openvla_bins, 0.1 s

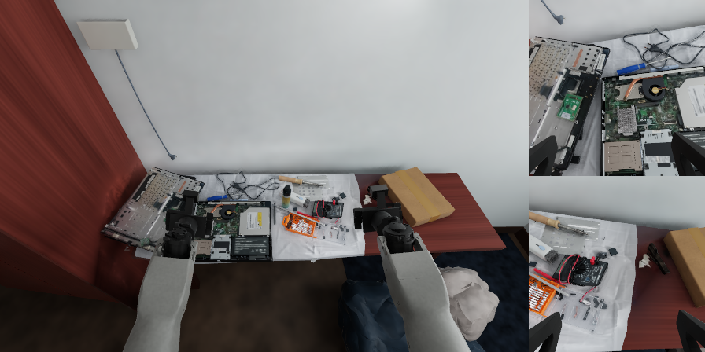R 342 106 837, 7 -25 97, 98 -13 -11, 89. L -228 124 839, -8 -22 97, 99 13 11, 89. Base. Camera 1010, 0 -63 -78

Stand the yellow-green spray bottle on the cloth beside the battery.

128 128 128 128 128 128 253 128 128 128 128 128 128 252 132 129 128
